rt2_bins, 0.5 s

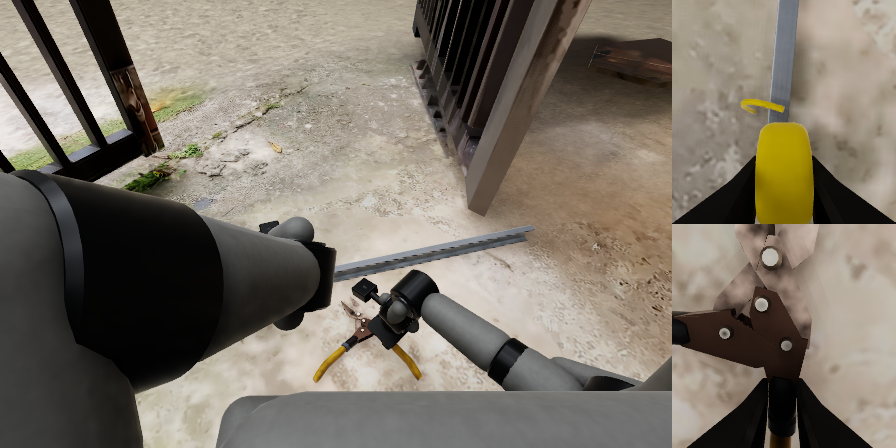R 410 -49 27, 15 13 -98, 68 -73 1, 18. L 524 234 113, 13 -41 -90, -94 -34 1, 30. Base. Camera 66 59 747, 69 0 -72, 0 -100 0

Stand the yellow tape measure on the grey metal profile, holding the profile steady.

0 125 131 122 129 129 129 243 131 134 131 131 125 121 255 128 128 128
